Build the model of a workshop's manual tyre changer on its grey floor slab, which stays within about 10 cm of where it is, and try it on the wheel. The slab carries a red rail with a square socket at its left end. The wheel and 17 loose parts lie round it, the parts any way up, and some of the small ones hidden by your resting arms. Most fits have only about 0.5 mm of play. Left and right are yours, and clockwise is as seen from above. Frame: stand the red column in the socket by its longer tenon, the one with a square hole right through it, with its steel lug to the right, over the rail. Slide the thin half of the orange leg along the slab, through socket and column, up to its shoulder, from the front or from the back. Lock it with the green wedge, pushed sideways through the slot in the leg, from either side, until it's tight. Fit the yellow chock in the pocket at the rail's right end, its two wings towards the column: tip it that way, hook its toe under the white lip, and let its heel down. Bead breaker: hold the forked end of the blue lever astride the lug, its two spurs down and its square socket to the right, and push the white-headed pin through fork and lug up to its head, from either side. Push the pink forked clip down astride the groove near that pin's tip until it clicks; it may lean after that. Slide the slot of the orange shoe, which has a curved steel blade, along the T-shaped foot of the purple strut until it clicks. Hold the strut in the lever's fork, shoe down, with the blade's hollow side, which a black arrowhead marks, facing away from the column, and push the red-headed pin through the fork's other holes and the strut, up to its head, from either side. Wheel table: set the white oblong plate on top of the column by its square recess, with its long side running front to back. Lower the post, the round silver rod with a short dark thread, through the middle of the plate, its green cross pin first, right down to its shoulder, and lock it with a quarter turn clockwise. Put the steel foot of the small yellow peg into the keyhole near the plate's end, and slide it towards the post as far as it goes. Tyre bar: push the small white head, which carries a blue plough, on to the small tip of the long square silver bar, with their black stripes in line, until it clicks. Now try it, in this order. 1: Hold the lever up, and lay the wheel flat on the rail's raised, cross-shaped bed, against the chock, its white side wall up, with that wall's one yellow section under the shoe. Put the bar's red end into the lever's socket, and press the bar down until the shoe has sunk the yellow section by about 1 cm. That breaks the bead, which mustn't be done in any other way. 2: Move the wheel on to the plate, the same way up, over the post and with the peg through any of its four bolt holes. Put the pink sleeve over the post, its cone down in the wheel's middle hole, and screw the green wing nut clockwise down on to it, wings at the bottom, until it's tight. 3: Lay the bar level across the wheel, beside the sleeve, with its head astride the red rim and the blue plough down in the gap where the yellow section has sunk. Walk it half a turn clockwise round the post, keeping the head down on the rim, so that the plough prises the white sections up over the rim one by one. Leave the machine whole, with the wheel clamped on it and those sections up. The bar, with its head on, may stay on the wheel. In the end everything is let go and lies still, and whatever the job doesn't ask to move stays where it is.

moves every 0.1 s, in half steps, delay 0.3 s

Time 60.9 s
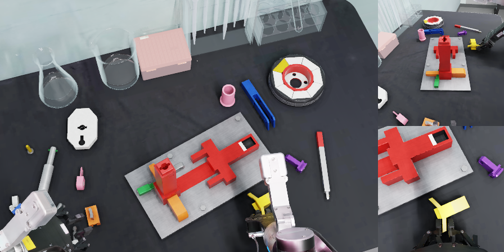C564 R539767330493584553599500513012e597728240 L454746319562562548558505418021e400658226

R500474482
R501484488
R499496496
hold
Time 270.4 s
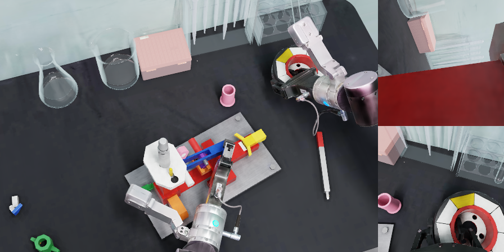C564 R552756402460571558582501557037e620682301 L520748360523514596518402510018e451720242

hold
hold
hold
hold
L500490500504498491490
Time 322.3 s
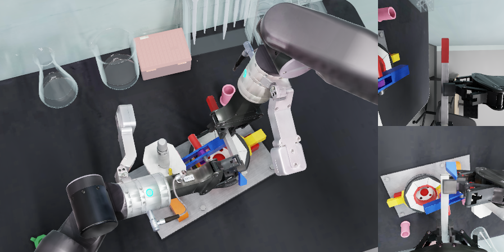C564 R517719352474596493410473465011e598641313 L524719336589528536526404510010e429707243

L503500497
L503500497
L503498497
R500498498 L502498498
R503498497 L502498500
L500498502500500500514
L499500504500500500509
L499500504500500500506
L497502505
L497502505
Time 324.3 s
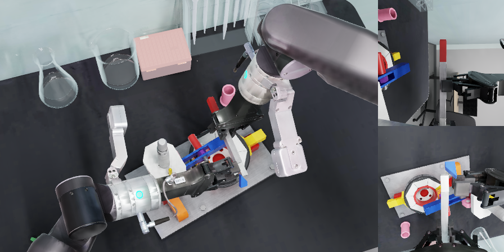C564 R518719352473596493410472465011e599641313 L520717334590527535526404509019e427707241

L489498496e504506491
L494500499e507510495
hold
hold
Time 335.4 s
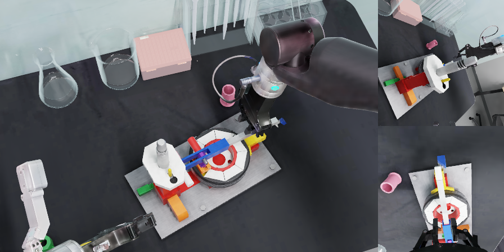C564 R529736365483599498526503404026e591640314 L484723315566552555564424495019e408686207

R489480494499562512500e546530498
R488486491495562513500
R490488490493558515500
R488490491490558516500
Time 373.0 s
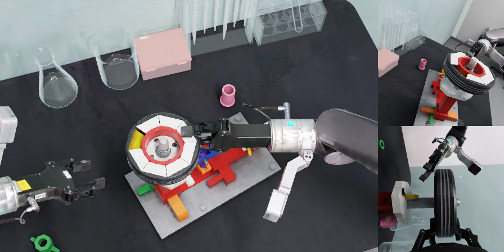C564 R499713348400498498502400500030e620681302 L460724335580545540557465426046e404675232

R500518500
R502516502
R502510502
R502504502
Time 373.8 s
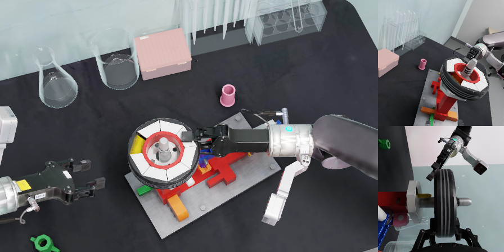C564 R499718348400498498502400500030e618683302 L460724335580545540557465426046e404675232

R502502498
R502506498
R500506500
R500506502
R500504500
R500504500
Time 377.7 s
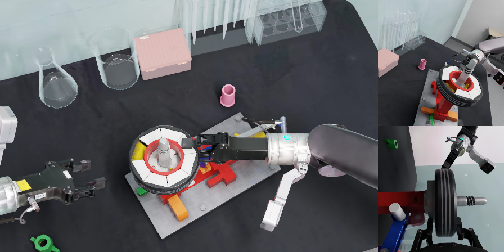C564 R501725348400498499502400501038e617686302 L460724335580545540557465426046e404675232

R543506530511500488500
R536510549530500474505
R534520561545498461505
R532518568550498458500
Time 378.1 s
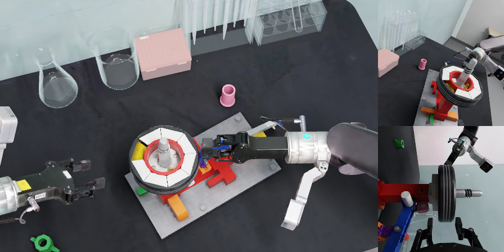C564 R510726350400502499498400497038e621683301 L460724335580545540557465426046e404675232

R528520568548500457500
R526524567548500457500
R525524563548496457500
R521524562548496457500
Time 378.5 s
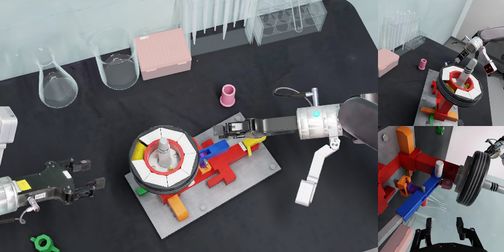C564 R517733362406534503468412464042e621676303 L460724335580545540557465426046e404675232

R519524563550496460500
R516526559548496459500
R516530559548498457500
R512534558548496457500e477502511
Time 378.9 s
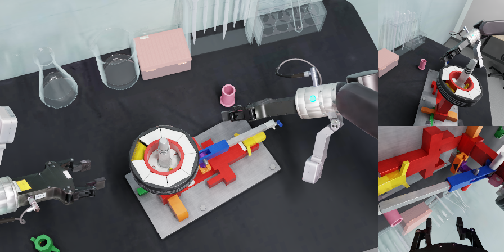C564 R523740376421558519445445437042e620671305 L460724335580545540557465426046e404675232

R510540555546496457500e470508514
R499544543530498474500
R491548531513498486500
R498532518506500493500
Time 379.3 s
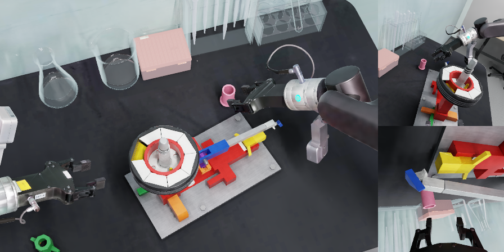C564 R527748389442570541435492424042e615670308 L460724335580545540557465426046e404675232

R497510503
hold
hold
hold
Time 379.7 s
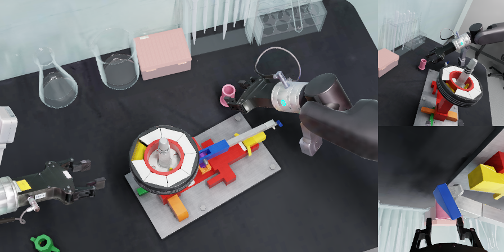C564 R526754393446571545436500423042e610673310 L460724335580545540557465426046e404675232

R490516510
R477532520
R478530516
R488518510
R492512509
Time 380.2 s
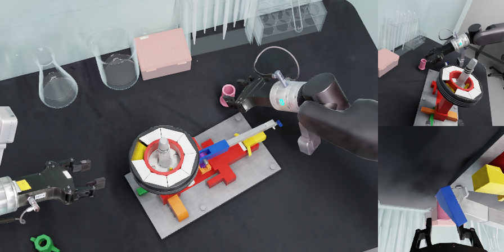C564 R524757395446571546436500423042e607674310 L460724335580545540557465426046e404675232

R490512508
R493508503498500500460
R500504502500500500460
R502502500500500500472
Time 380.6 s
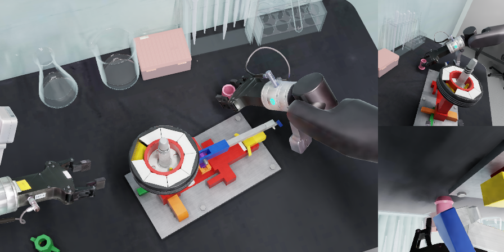C564 R521760397446571546436500423042e602676311 L460724335580545540557465426046e404675232

R502502500500500500474
R502502500500500500474
R502502500500500500474
R500492500
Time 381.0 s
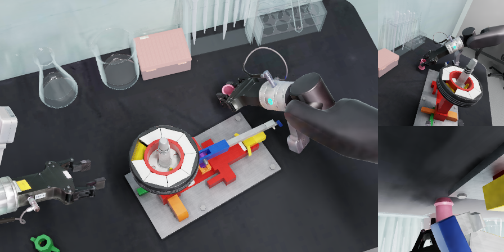C564 R521760397446571545436500423027e602676312 L460724335580545540557465426046e404675232

R500480500
R500446500
R499418504
R498438508
R497472505
R500496500
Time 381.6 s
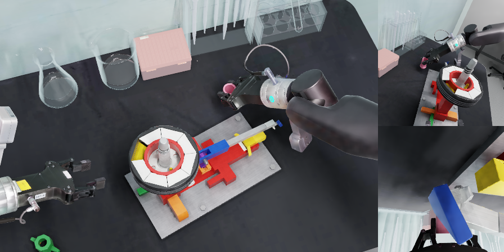C564 R522753396446572545436500423027e604674312 L460724335580545540557465426046e404675232

R500496502
R500496502
R500496502
R500496502
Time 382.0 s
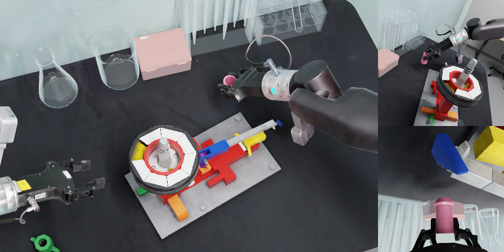C564 R521750397446571545436500423027e605671312 L460724335580545540557465426046e404675232

R500496502
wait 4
R503474486
R504450474
R503416456500502500490
R503398439500504500490
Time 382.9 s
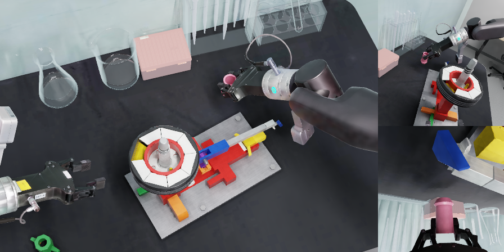C564 R522748396446571545436500423027e608670311 L460724335580545540557465426046e404675232

R497388430502504502490
R493390427502506502490
R487394426500506502490
R484394425500506502490
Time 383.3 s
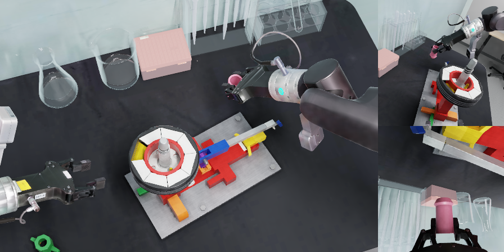C564 R523730385448571547433500426027e618663308 L460724335580545540557465426046e404675232

R477396425502508500490
R473396425502508500490
R462402422502508500490
R455404425504510501490e472476516
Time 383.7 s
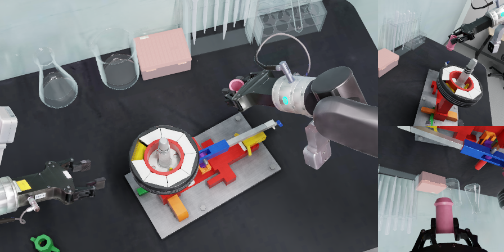C564 R521709369452572550427499431027e624657305 L460724335580545540557465426046e404675232

R433416422502512502490e444470531
R420426423502514502490
R401464438502514500490
R385498453502516500490
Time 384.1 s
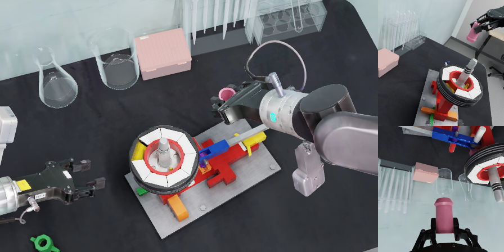C564 R512691354457572554420498439027e617651308 L460724335580545540557465426046e404675232

R412536471498508500490e401468522
R443552488498500500490e443472506
R482532506
R494512501
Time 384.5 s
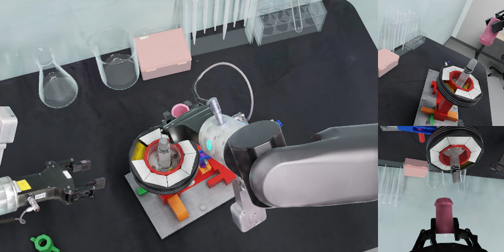C564 R493689344461572558415497447027e599646314 L460724335580545540557465426046e404675232

hold
hold
hold
R500504502
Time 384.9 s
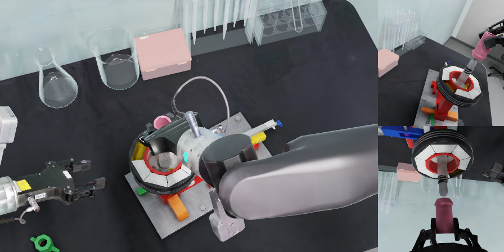C564 R491693344463572559415498448027e594643315 L460724335580545540557465426046e404675232

R499506504
R500510502e495472495
R500516500e495464493
R502510502
R500514500
R500516498
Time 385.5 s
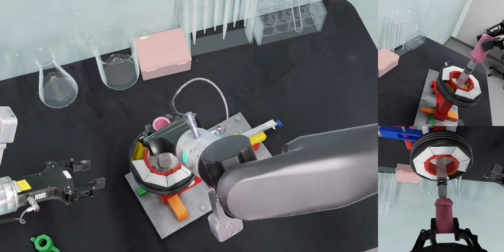C564 R490695345462572559414497448027e594641314 L460724335580545540557465426046e404675232

R500516498e493476494
R500516498e491472494
R502510500
R500514498
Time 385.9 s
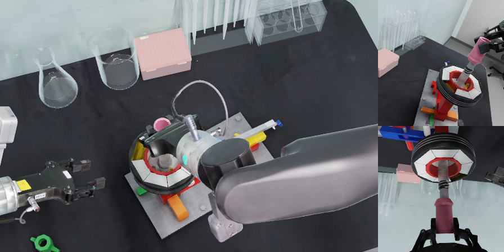C564 R490698345462572558414497448027e593639314 L460724335580545540557465426046e404675232

R498512498
R498510498e491484496
R498510498e491478494
R502504500
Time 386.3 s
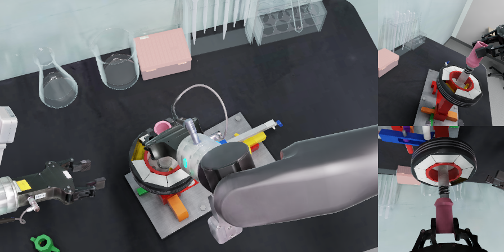C564 R490699345463571559414498448027e593635313 L460724335580545540557465426046e404675232

R502506498
R500506498
R500508500
R498508500e493488496
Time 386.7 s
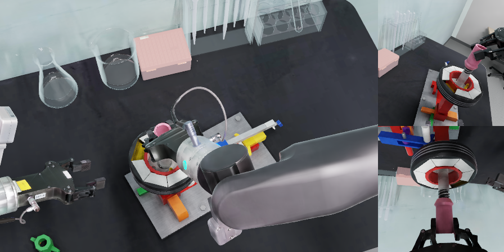C564 R490701345463572559414498448027e592633312 L460724335580545540557465426046e404675232

R498514498e491488496
R500500500500500500490
R500500500
hold
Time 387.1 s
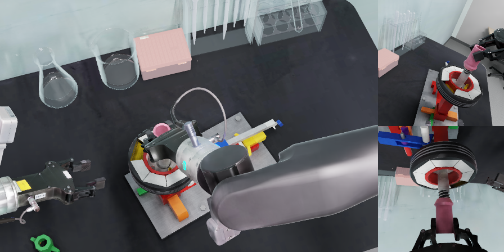C564 R490701345462571559414497448027e591632312 L460724335580545540557465426046e404675232

hold
hold
hold
R500498500
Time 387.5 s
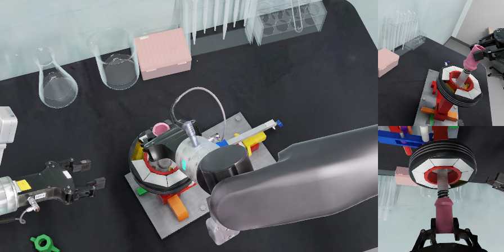C564 R490701345462571559414497448027e591632312 L460724335580545540557465426046e404675232

R500494500
R500494500
R500496500
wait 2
R502498498
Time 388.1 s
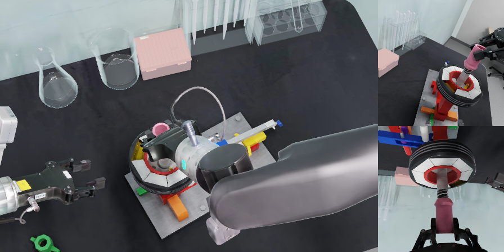C564 R490701345462571559415497448027e591631312 L460724335580545540557465426046e404675232

R505498495
R505498497
hold
R500502500e495488497
R500506498e493488496
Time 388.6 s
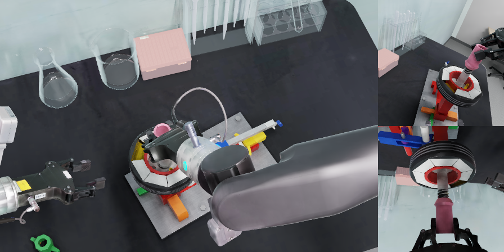C564 R490700344462571559415497448027e591631311 L460724335580545540557465426046e404675232

R500506498
R498508498
R498506500
R500508500
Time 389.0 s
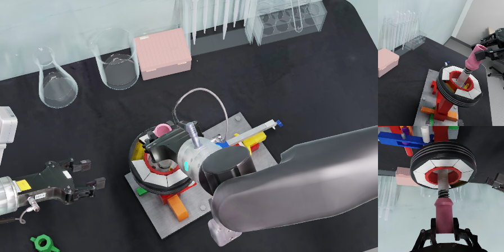C564 R491701344462571559414497448027e591630311 L460724335580545540557465426046e404675232

R500514500
R500518500
R500518498
R498516498
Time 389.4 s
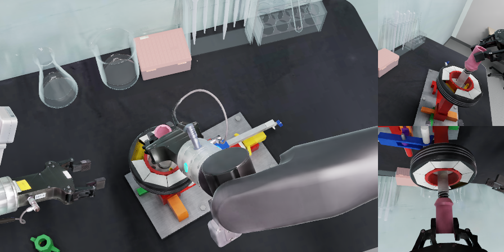C564 R490702345462571559414497448027e591630311 L460724335580545540557465426046e404675232

R498518498
R498518498
R500518498
R500518498
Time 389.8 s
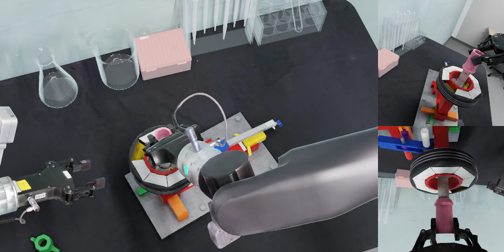C564 R490704345462571559414497448027e591631312 L460724335580545540557465426046e404675232

R500516498e490498500
R498516498e490498500
R500516500
R500516500
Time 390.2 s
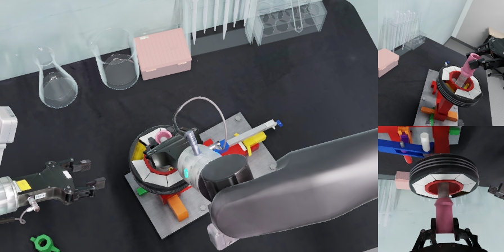C564 R490707344462571559414497448027e590632312 L460724335580545540557465426046e404675232

R500518500
R498518500
R500516500
R500516498
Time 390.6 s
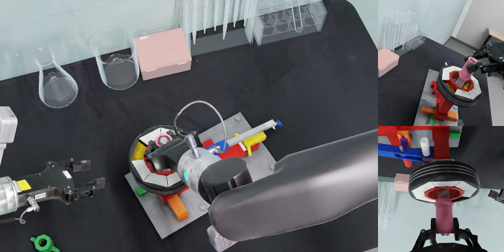C564 R490710344462571559414497448027e589633312 L460724335580545540557465426046e404675232

R500518500
R498518498
R500516500
R500516500
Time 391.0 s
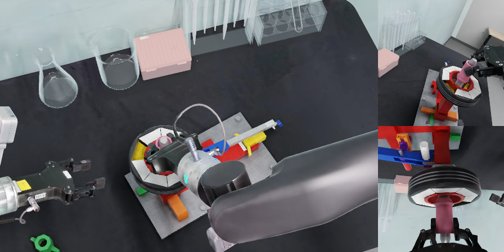C564 R490713344462571559415497448028e588634313 L460724335580545540557465426046e404675232

R500516500
R500518498
R500518500
R500516500
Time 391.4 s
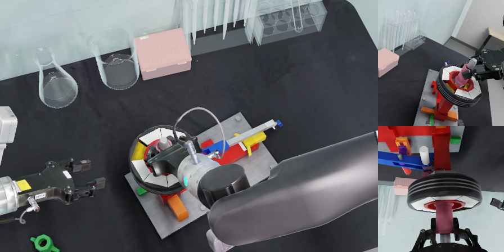C564 R490715344462571559414497448028e588635313 L460724335580545540557465426046e404675232

R500512500
R500510500
R500508500
R498508500
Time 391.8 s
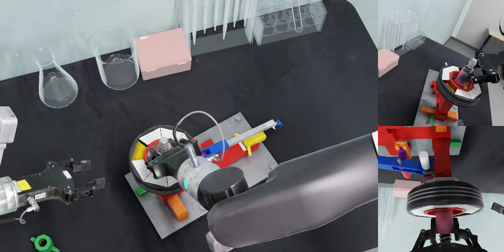C564 R490717344462571559414497448028e587636314 L460724335580545540557465426046e404675232

R500506500
R500504498
hold
hold
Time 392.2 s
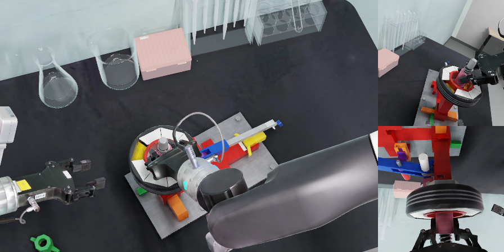C564 R490718344462571559414497448028e586637314 L460724335580545540557465426046e404675232

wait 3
R500502500500500498514 L497502497501508513500
R500502500500500498508 L495506495503518525500
R503498497500500500506 L490508492505530536500
R505492497 L481514486505536544500
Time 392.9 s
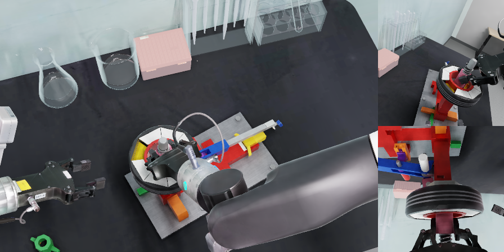C564 R490719344462571559414497448028e586637314 L460725335579546539557467425046e404675233

R505488497 L473516484506538548500
R503486497 L471520481506538548500
R510472482 L472524480506538548500
R519458471 L473526476506540548500
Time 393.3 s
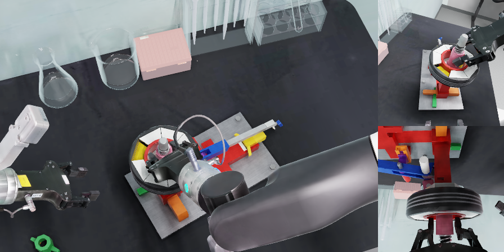C564 R491718343462571559415498448035e587636314 L456729331567571521543486411046e405671239

R531454470 L471526473506540548500e498460518
R543458470 L469528471506540548500e499456514
R576464469498492502500 L463530472505540550500
R603468467494482501500 L468532470504540548500
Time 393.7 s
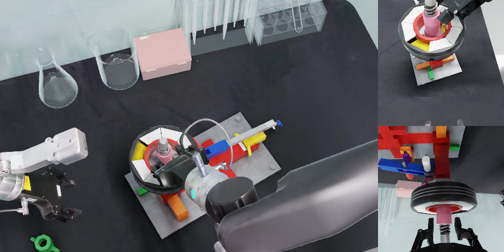C564 R494714339462572559415498448035e592634312 L449735326546588510522500402046e405667243

R622480484490478498500 L470536469504542548500
R625488498488476499500 L468540469504542548500e503470513
R623500527485474501500 L470544469504540548500e506468518
R618510548485470501500 L463546472504540550500
